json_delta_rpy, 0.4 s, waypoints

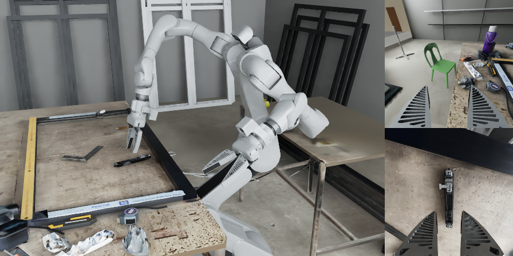R 357 -111 80, 24 11 -97, -40 92 0, 57. L 116 575 249, 82 33 -47, 37 -93 -1, 93. Base. Camera 397 1692 832, -17 -92 -34, -98 18 0

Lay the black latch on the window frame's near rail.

{"right": {"position": {"x": 1.2, "y": -0.5, "z": 0.7}, "rotation": {"roll": -0.1, "pitch": -0.2, "yaw": -0.8}, "grip": 0.49}, "left": {"position": {"x": -9.0, "y": 5.1, "z": 4.9}, "rotation": {"roll": -0.4, "pitch": -0.3, "yaw": 1.4}, "grip": 0.79}, "base": {"forward": -0.1, "left": -0.1, "turn_left": 0.0}}
